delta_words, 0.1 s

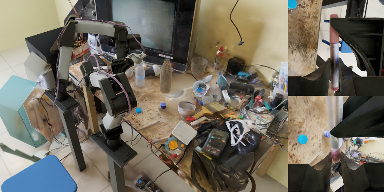R -99 727 935, 59 45 67, 43 -88 21, 16. L -132 711 983, 8 72 -69, -48 -58 -66, 14. Camera 894, 0 64 77, 100 0 0

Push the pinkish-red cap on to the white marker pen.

R right 2 up 1 near 1 cw 1 tipright 1 close 16 L left 2 away 4 tipaway 1 close 14
